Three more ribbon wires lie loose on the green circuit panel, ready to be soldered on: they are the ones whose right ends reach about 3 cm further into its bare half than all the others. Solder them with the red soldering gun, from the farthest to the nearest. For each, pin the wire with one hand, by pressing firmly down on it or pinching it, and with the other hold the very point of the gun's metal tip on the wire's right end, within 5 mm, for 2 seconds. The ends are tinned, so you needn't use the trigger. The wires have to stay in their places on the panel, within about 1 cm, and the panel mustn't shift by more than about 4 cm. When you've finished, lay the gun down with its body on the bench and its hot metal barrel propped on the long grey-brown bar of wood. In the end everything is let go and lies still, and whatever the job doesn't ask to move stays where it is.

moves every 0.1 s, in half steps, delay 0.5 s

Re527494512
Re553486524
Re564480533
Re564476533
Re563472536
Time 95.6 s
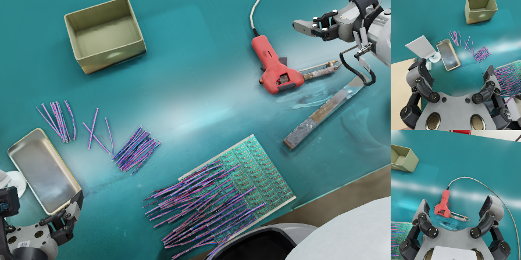C574 R555665360454556568581496558121e619664255 L434667269485559579598496522121e497652165

Re561468536
Re565462543
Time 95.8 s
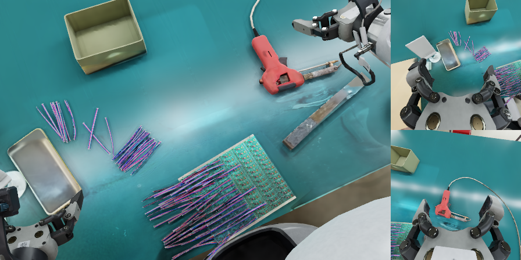C574 R555665360453556568582498558121e622663257 L434667269485559579598496522121e497652165

Re567456547
Re566450551
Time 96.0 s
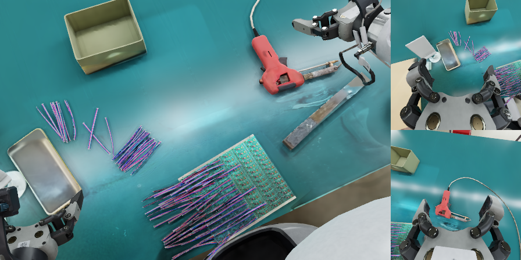C574 R555665360453556568582498558121e628661260 L434667269485559579598496522121e497652165

R504502501e567444553
R506504500e563438555
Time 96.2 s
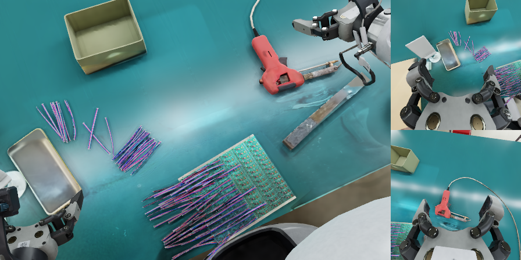C574 R555665360453556568581497558121e633659263 L434667269485559579598496522121e497652165

R506504500e559434554
R507504502e555430555
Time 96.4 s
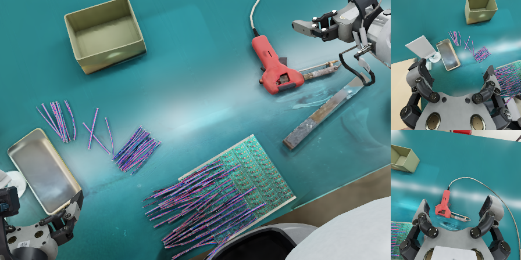C574 R555665360453556568581497558121e637656266 L434667269485559579598496522121e497652165

R509504501e548428555
R511506502e546424554
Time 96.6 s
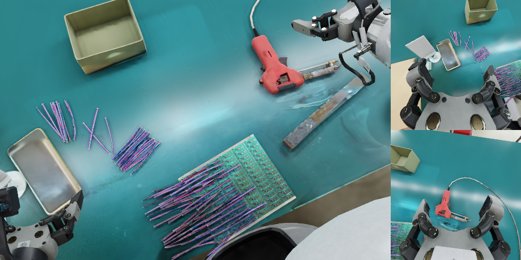C574 R554665360453556568581497559121e642653270 L434667269485559579598496522121e497652165

R511506502e540420554
R512504504e535418554
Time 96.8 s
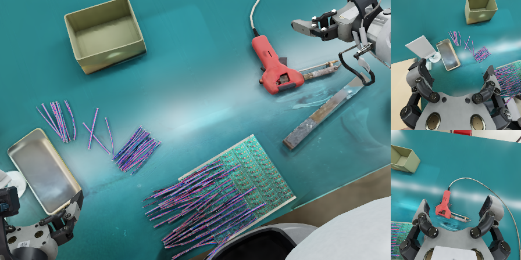C574 R554665360453556568581497559121e647648274 L434667269485559579598496522121e497652165

R514504504e529416554
R516506505e526414550
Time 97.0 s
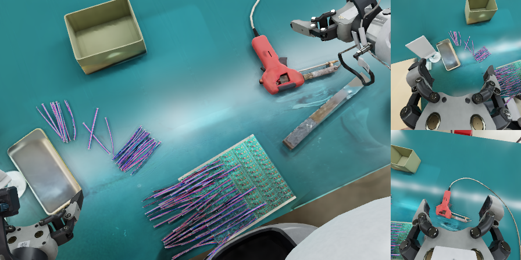C574 R554665360452556568581497559121e650644278 L434667269485559579598496522121e497652165

R517506507e519412550
R520504508499506498500e514410548
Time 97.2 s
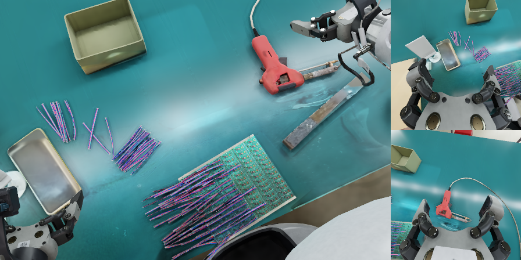C574 R553665359452556568580497559121e653638282 L434667269485559579598496522121e497652165

R522504509501506497500e511408545
R524504509499506498500e507404544
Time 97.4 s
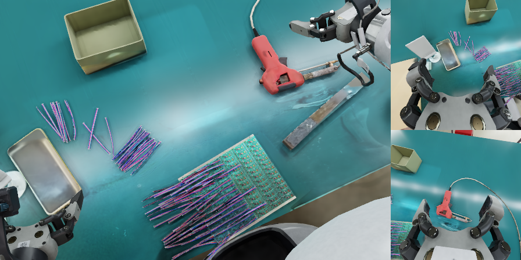C574 R553665359452556567580497560121e656633286 L434667269485559579598496522121e497652165

R523506507499506498500e500394549
R529506511499508498500e495378554
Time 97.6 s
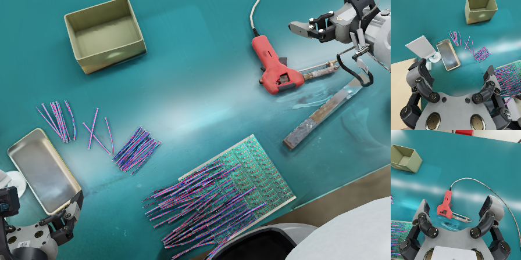C574 R552665359451556567580498560121e657627290 L434667269485559579598496522121e497652165

R536508513499510496500e490362558
R542510517499512496500e483344563
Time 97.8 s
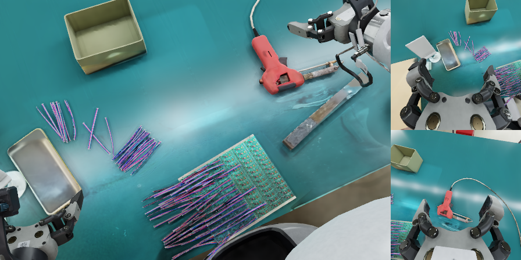C574 R552665359451556567580497561121e658621294 L434667269485559579598496522121e497652165

R549510521499514496500e476326565
R556510523499516496500e466308569
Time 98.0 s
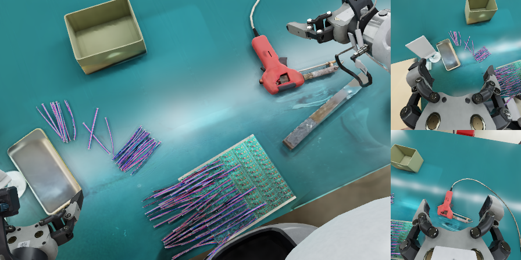C574 R551665359450556567579497561121e658619296 L434667269485559579598496522121e497652165

R562512527499518496500e457292572
R567512530498520494500e445276574
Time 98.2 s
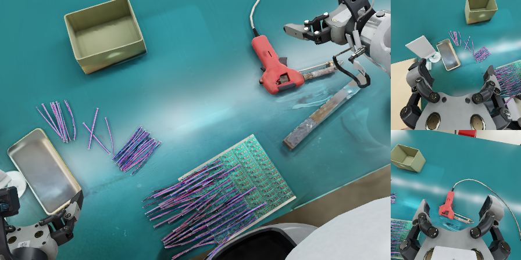C574 R549664358449555566578497563121e657616298 L434667269485559579598496522121e497652165

R572512532500522494500e431260576
R577512535500522494500e416246577
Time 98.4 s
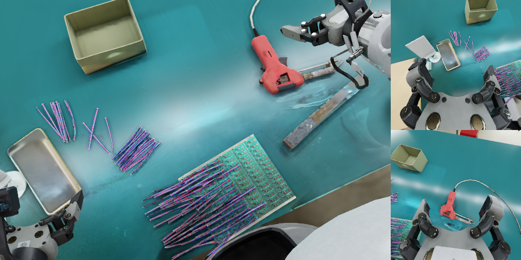C574 R548664357447555565577498564121e656614300 L434667269485559579598496522121e497652165

R581512538500524494500e399232577
R583512539500524494500e382220576
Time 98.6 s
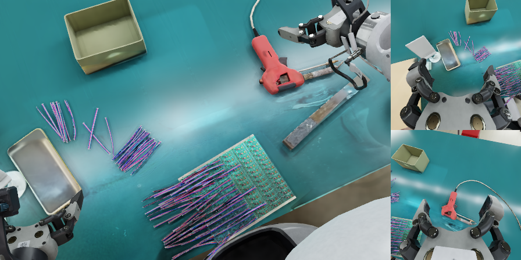C574 R547664356447555564576498565121e656613301 L434667269485559579598496522121e497652165

R588512542500526494500e365208575
R592510547502528493500e346196574
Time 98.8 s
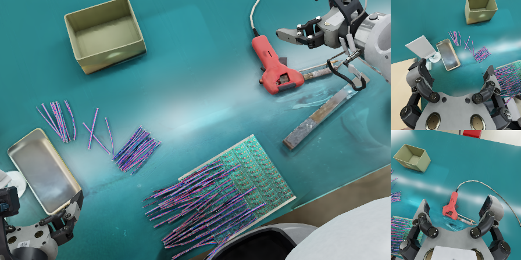C574 R545664355445555563575498566121e655610303 L434667269485559579598496522121e497652165

R597510549502528493500e327188569
R603510554501530491500e325192564
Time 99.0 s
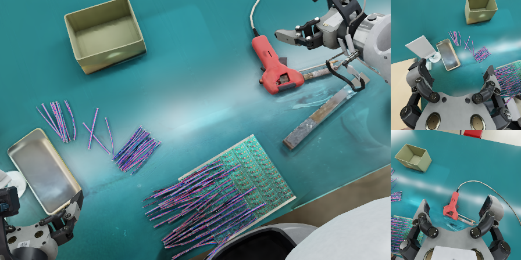C574 R544664355445555563574499567121e654608304 L434667269485559579598496522121e497652165

R609510558503530490500e331202557
R612508563503532490500e337212549
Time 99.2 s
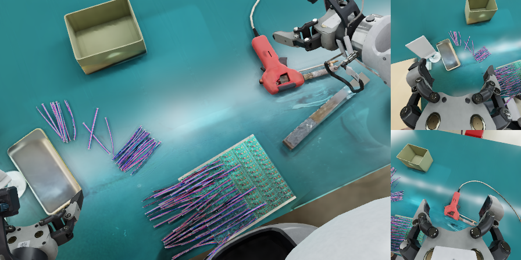C574 R544664354444555562574499567121e653606306 L434667269485559579598496522121e497652165

R621506569505534490500e343222543
R630504578506536487500e353234535
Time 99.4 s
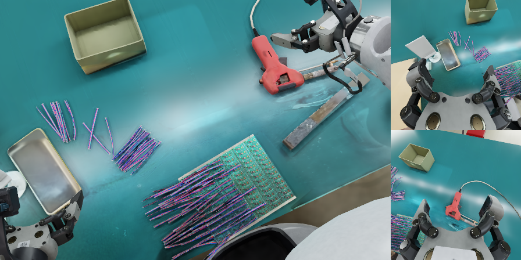C574 R542664353443555561573500568121e652604307 L434667269485559579598496522121e497652165

R640502588508540487500e363248526
R649498597512542485500e375262517
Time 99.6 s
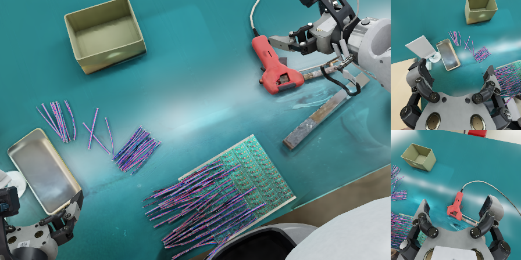C574 R541664352442555560572501569121e651601309 L434667269485559579598496522121e497652165

R660494610513546483500e391278508
R668488622517550482500e406296498
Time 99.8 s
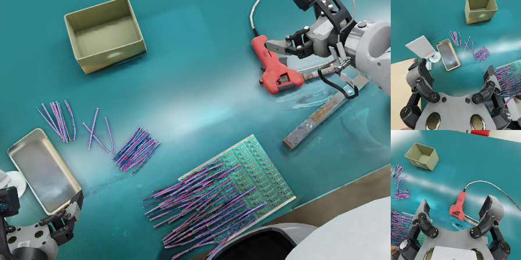C574 R538665350440556557570503571121e648598311 L434667269485559579598496522121e497652165

R675484635519552483500e422314488
R676478639521554482500e439336483
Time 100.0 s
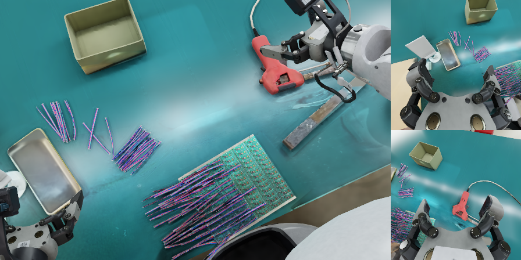C574 R536666347438556555568505573121e645594314 L434667269485559579598496522121e497652165

R672474640522554484500e456358477
R665472636523552486500e472382474
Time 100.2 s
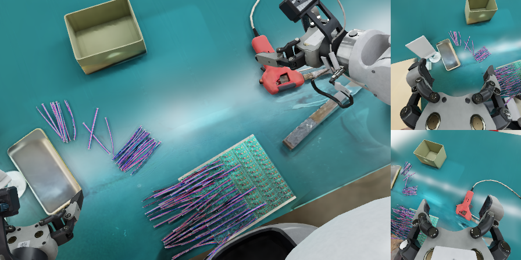C574 R534667344436557551566508575121e641590316 L434667269485559579598496522121e497652165

R653470626521548487500
R635472610520542489500
